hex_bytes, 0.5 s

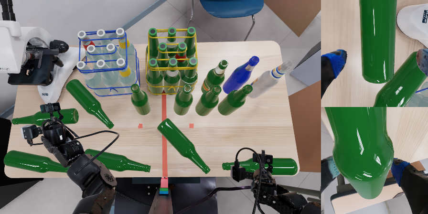R 352 809 -26, 35 89 28, 2 -31 95, 64. L -429 781 145, -47 80 37, -8 -46 89, 91. Camera 873, -2 97 25, 100 2 0

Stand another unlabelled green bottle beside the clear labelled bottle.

7F98C07D68068688D7C27800800800800800800000
